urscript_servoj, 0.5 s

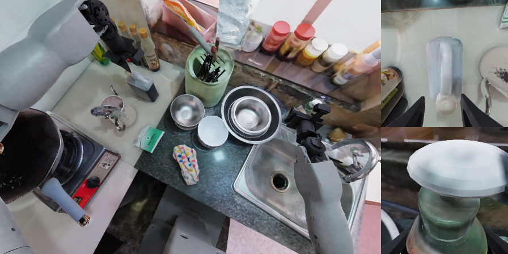R joints -24 -36 32 97 -56 -30 -32, 738 -232 128, 91 3 -42, 3 -100 0, 68. L joints 78 71 -78 -80 6 3 89, 608 495 224, -1 -17 -99, -99 11 -1, 39. Camera 321 110 741, 26 12 -96, 39 -92 -1
servoj([-0.4244, -0.6319, 0.5572, 1.6890, -0.9738, -0.5269, -0.5626]) # right
rq_move(63) # right
servoj([1.3549, 1.2349, -1.3614, -1.3921, 0.0967, 0.0485, 1.5465]) # left
rq_move(144) # left

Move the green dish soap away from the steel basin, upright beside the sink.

servoj([-0.4215, -0.6355, 0.5498, 1.7035, -0.9642, -0.5128, -0.5707]) # right
rq_move(177) # right
rq_move(142) # left
